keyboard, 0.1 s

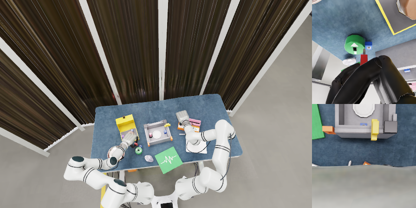R 153 1148 587, -29 96 -5, -26 -2 97, 22, tips -17 98 107, -35 118 134, -30 86 77, -42 86 60, -61 80 54. L -184 1210 433, 48 86 -16, 31 1 95, 11, tips 8 95 106, 32 109 138, 31 83 84, 45 84 68, 61 80 58. Camera 1296, -2 83 55, 100 3 0

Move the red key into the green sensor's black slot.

R> z6 L> d2 f2 s5 x11
